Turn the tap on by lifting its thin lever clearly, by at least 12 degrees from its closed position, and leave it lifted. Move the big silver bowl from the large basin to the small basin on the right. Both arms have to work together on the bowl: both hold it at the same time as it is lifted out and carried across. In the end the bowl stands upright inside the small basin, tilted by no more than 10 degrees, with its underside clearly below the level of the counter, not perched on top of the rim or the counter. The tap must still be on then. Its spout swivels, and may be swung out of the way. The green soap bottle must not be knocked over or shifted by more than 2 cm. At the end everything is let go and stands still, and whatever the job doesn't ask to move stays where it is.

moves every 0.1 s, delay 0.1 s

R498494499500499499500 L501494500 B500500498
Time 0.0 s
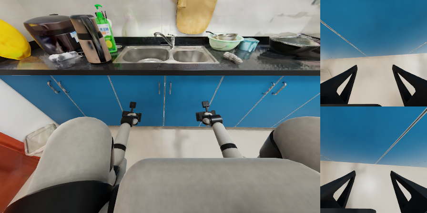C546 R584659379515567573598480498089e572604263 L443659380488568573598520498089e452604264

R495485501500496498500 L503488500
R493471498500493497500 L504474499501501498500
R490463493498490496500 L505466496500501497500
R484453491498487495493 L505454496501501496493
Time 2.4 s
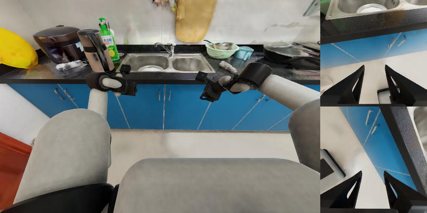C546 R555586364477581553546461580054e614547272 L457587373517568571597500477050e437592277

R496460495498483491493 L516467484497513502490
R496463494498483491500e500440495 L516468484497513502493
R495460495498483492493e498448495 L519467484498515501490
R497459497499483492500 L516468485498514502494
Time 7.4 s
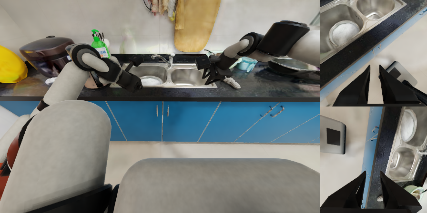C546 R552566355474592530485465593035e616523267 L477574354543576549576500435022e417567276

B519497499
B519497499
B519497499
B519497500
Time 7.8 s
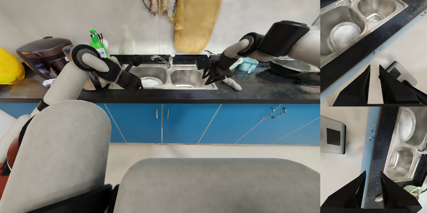C546 R552567355473592530484465592035e618523268 L477574352542576550577499436022e419568273

B519497500
B519497500
B519497500
B519497499
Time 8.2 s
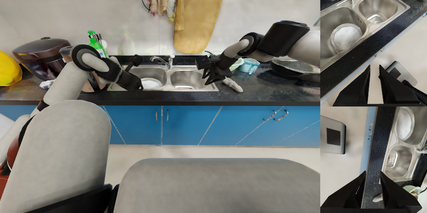C546 R546568352474592530485465593035e611524264 L472575351543576549576499435022e412569273

B519497499
B518497499
B518497500
B518497500
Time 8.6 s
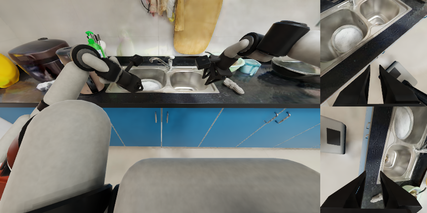C546 R551565356473592530485465593035e616522268 L476573354542576549576499435022e417566275

B519497500
B519497500
B519497499
B519497499
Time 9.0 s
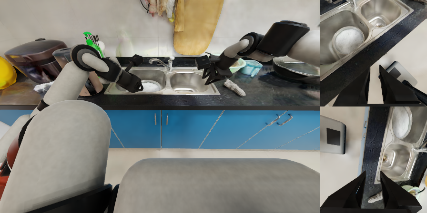C546 R554564354473592530484465592035e619520266 L479571352542576550577499436022e420565273

B519498499
B519498500
B519497500
B519497500
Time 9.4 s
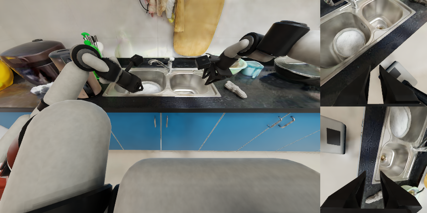C545 R546566359473592529482465592035e614522273 L471573355541576550578499437022e414567274

B519497499
B519497499
B519497500
B519497500
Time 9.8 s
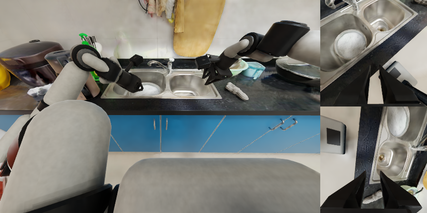C546 R549563351473592530484465593035e614520263 L474571349542576549576499435022e415564270

B519497500
B519497499
B519497499
B519497500
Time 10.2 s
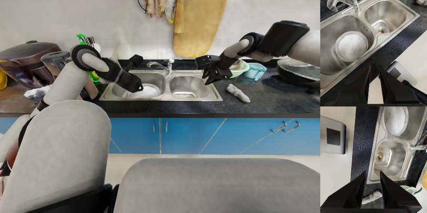C547 R550567354473592530484465592035e615523266 L475574352542576550577499436022e416568272

B519497500
B519497499
B519497499
B519497500
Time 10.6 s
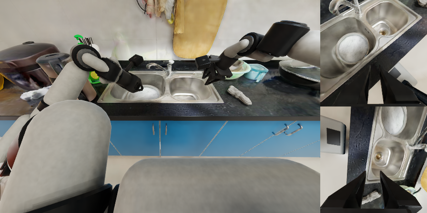C545 R552566356473592530484465593035e617522268 L478573354542576549576499435022e418567275

B519497500
B518497499
B518497499
B518497500
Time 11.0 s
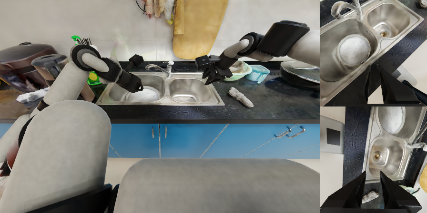C546 R553567356473592529483465592035e619523269 L478574353542576550577499437022e420568273

B519497500
B519497500
B519497500
B519497499
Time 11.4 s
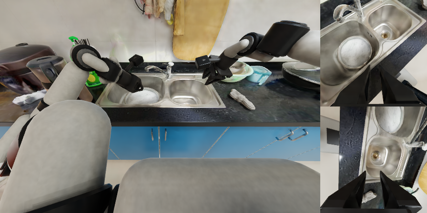C546 R555567357473592530484465593035e620523269 L480574355542576549576499436022e421568276

B519497499
B519497499
B519497500
B519497500
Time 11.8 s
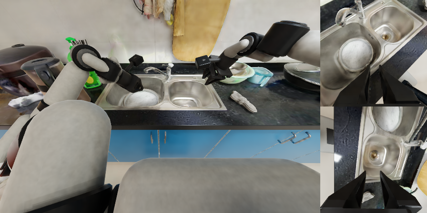C546 R553564359474592530485465593035e618520271 L478571358542576549576499435022e419565279

B519497499
B519497499
B519497500
B519497500
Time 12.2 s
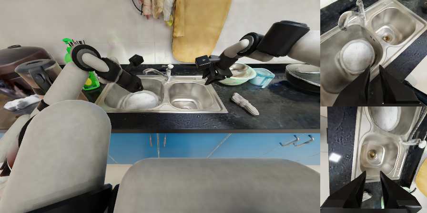C547 R554568352474592530485465593035e619524265 L480575351542576549576499435022e420569272

B519497499
B519497499
B519497500
B519497500
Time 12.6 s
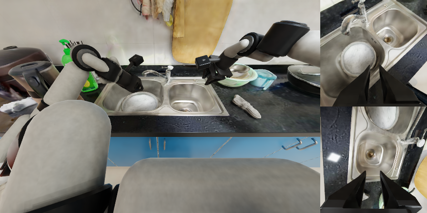C545 R549566355473592530484465593035e614523268 L474573353542576549576499436022e415567274

B519497500
B519497499
B519497499
B519497500
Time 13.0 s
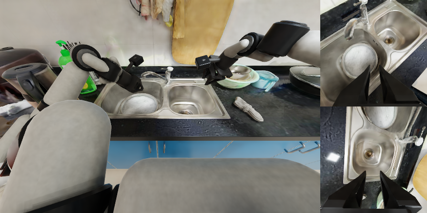C546 R551565352474592530486465593035e615522264 L476573351543576549576499435022e416566273

B518497500
B518497500
B518497500
B519497499
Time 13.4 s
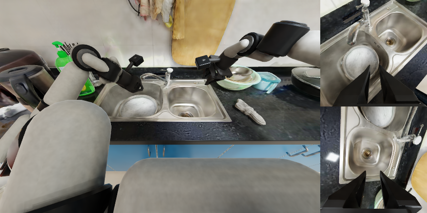C546 R553564349474592530485465593035e617521261 L478572348542576549576499435022e418565269

B514498499
B509498500
hold
hold
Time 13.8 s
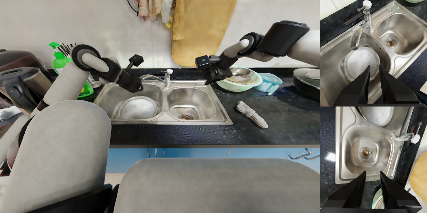C545 R550565355473592530484465592035e616521268 L476572353542576549576499436022e416564274

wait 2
R498499501 L504500504499498501500
R497499503 L508501507498496502500
R493498507 L516501516496493504491e480374497
R491498510499501499500 L510500522494488510491e507350505
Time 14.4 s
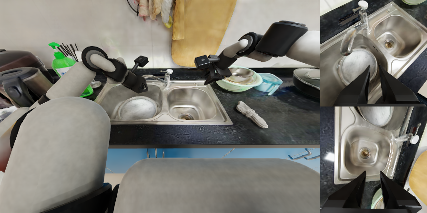C545 R549565356473592530484465592035e615522269 L482574354543577547577496436020e415555276

R488498511e491501517 L514498530494485510491e541359517
R486496510500501500500 L517498535495483512500e568365522
R491493509 L509501530497485512500e564394515
R491499507500501499500 L498502535499487515500e561421516
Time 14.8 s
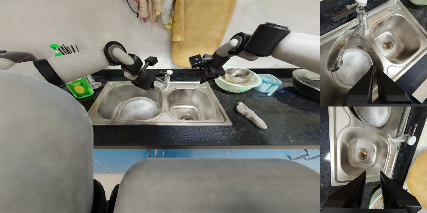C545 R548565362475592531485465592035e615524276 L493577360539583541582490443008e422524282

R491502509 L490498543502488514500e554448518
R487500512e488501515 L488491544504494508500e537476515
R486499511500501499500e488500515 L495493535
R487497512 L485503525
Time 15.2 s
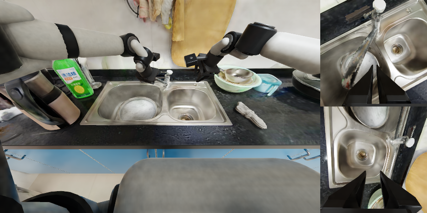C545 R544565365477593530485466593035e612525281 L491576375523586545588500453008e438507289

R486496512 L477507522
R486500511500501499500 L478505522e509502505
R487501511 L478505523e511503507
R486499511500501499500 L480503524
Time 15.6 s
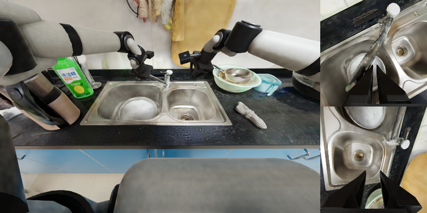C545 R539564371478593531486466593035e607526288 L481579385523587544588500453008e441508292

R487499512 L484499527
R486499511500501499500 L488502522
R486500511 L491507515
R486499511500501499500 L494506505
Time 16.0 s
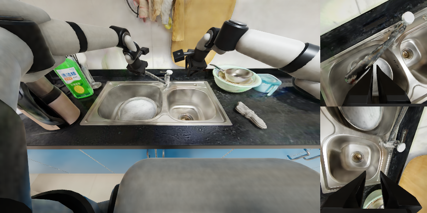C545 R534564375480593532487466593035e602527293 L476577394523586545588501453008e444509295

R487500511 L494505500499500501500
R486499511500501499500 L485507491497501503505
R487500511500502498500 L476508484497503505505
R486500510 L466510480496503506511
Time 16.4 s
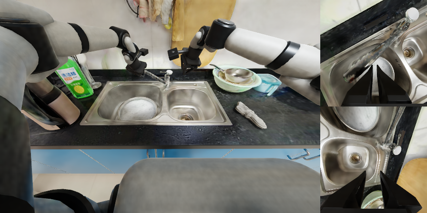C545 R530564380483593532488466593035e596527298 L472580391521588542587502450012e444509295

R486499510 L463505482497502506509
R491500507 L474502488498501504505
R488501509500501499500 L474506491498502505507e490503492
R484502513500501498500e477495511 L469509492498504507506e490505493
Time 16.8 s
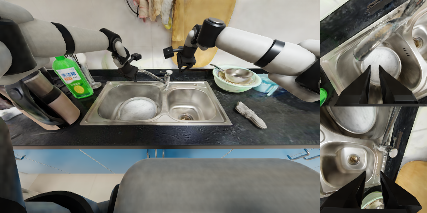C545 R526563384484593532489466593035e591527301 L462581387516591539585507448021e440508291

R485501509e482494508 L476508495499502504500
R483499510500500499500 L473515497498502504505
R480501514500500498500 L469517500498504506505
R481504510 L473513501498502505500
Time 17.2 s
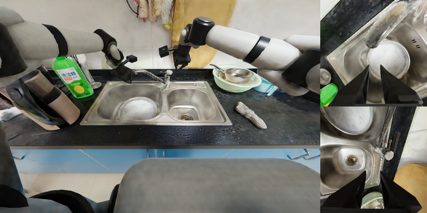C545 R521564390487594533490466593035e583525305 L451584386510592538581515443029e437508289

R479503509500499499500 L475514500498502505505
R480502514500500498500 L470515502498504506505
R483502511 L475514501498503505500
R480501510500500498500 L475516501498502505505
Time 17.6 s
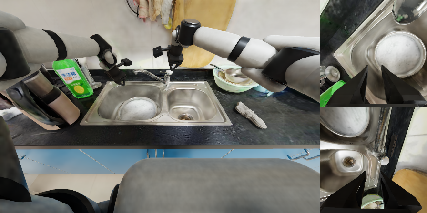C545 R515565394489594532489466594035e574525309 L439588387504593536577520440033e437510290

R479501515 L473517503499504506505
R482501511 L477515501498502505500
R479502509500499499500e472496503 L483524501498501503500
R479501515500500498500e463495503 L488531506499502503500
